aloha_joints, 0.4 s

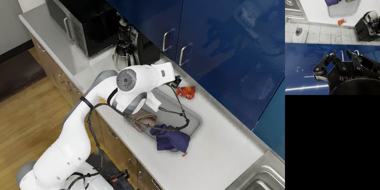R joints 6 -42 0 -125 4 131 -7, 472 60 656, 74 13 -66, -16 99 1, 50. Camera -109 -461 1658, 35 43 -83, 77 -63 0
[0.105, -0.741, 0.002, -2.178, 0.064, 2.289, -0.114, 0.57]

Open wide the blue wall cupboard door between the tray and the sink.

[0.130, -0.742, 0.017, -2.123, 0.072, 2.362, -0.123, 0.57]
